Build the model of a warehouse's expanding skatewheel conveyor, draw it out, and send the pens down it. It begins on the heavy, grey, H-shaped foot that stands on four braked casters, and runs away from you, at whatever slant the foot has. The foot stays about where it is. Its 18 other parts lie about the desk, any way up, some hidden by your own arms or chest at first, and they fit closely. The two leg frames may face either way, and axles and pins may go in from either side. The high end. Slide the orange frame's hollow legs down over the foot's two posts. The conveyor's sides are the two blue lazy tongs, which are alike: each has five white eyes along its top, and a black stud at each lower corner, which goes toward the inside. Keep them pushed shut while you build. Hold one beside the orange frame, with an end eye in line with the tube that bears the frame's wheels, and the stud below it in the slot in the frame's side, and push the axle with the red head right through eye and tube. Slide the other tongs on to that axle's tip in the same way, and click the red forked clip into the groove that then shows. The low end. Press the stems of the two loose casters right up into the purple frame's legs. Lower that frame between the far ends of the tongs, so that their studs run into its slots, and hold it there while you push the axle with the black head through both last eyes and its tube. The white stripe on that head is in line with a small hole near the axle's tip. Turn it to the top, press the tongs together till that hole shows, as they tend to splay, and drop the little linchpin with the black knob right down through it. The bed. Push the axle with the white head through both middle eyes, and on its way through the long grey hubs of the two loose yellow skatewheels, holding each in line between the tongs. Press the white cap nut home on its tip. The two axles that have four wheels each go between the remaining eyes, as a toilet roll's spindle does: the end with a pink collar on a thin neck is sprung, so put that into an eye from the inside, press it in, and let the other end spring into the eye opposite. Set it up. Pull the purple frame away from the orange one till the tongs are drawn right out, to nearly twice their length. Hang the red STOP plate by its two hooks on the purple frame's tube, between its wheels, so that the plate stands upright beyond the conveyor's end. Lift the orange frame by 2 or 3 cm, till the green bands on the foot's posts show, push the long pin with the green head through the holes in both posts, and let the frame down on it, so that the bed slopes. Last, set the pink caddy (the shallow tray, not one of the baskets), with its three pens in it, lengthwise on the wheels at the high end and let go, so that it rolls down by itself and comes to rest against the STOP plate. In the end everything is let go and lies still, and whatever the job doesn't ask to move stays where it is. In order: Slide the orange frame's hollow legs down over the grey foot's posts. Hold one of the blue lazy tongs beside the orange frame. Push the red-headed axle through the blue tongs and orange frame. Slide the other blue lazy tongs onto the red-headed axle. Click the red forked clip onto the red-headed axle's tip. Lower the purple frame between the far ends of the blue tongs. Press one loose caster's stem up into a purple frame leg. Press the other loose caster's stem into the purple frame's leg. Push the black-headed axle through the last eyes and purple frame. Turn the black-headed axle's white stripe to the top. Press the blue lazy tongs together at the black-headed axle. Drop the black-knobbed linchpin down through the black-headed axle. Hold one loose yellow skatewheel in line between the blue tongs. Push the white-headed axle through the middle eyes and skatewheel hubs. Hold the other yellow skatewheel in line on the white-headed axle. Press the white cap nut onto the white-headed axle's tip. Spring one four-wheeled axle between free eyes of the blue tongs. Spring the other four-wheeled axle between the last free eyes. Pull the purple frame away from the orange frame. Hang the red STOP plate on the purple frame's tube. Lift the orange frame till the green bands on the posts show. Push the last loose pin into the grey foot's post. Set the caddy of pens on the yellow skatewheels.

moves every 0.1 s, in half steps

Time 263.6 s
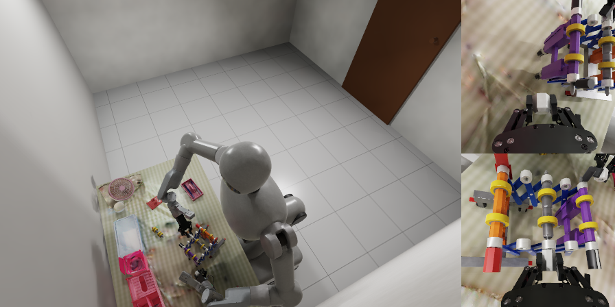C551 R444866386545565439440471425018e445776483 L459868337462572558547461579023e562816304

L544508520536486492490
L544506526538488493490
L543506532538490493490
L541504538536490492490
L540502541536490492490
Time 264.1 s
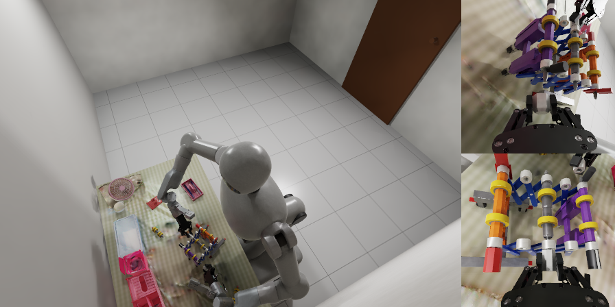C551 R444866386545565439440471425018e445776483 L470868345460552576537433565023e571818310

L534498546535494494490e527498515
L528498544531496495490e519496508
L525502535522498496490
L520500529518498497490
L515496527516498496490
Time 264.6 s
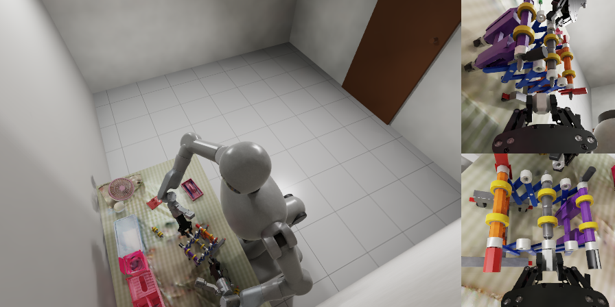C551 R444866386545565439440471425018e445776483 L476867354459535584532419549023e576818314

L510496522513498498490
L507498517511500499490e504494493
L506498514508500500490e504492487
L508502509506500500490
L507498511506500500490
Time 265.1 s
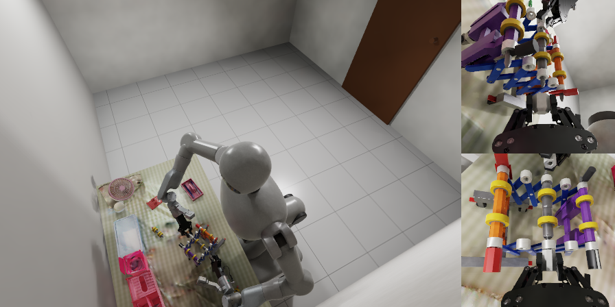C551 R444866386545565439440471425018e445776483 L477867359458528587531415542023e577818314

L509498513507500498490
L505498512506498500490
L503500505
Le500496487
Le498494487
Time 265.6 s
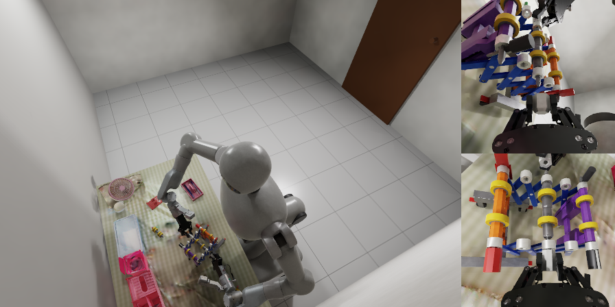C551 R444866386545565439440471425018e445776483 L478866361458524587531413539023e577818314

hold
hold
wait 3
L495500503500502500490
L490500505
L486500506500504500490
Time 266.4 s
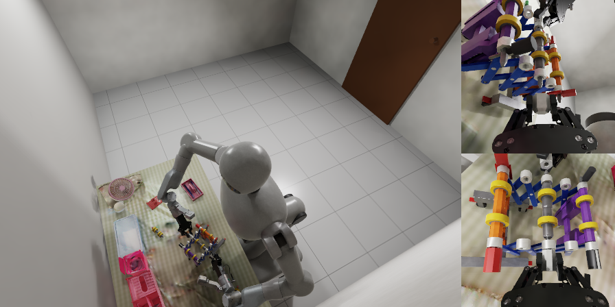C551 R444866386545565439440471425018e445776483 L477867361459525588531414539023e576818313

L487502509
L486500510
L488498511e490500493
L486498510e490500493
L489500509
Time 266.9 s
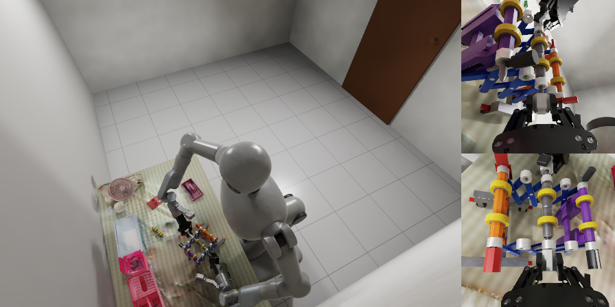C551 R444866386545565439440471425018e445776483 L474867363460525588531413539023e573818312

L484500512
L483500516
L486498510
R503500497 L487498509
R506500495 L487498509
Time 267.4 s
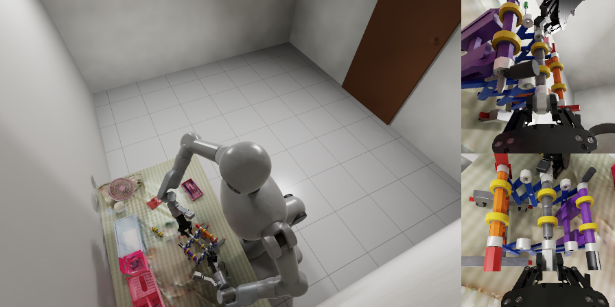C551 R443866387544565438440471426018e445776483 L471867365460525588531413539023e571820313

R508500494 L489498507
R508500494 L492498506
R510498495 L494498505
R507498496 L498498501
R505498497 L503498497
R504498499 L506500495
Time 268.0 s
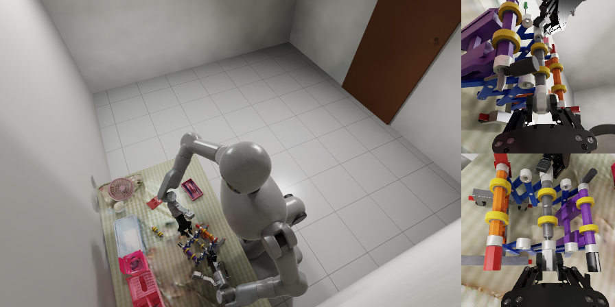C551 R443866387544565439440471426018e446776483 L471867365460525588531413539023e570820314

R502498499 L505500497
hold
hold
hold
R500500500500500500514 L501498498499500498514
R500500500500500500511 L501500498499500498511
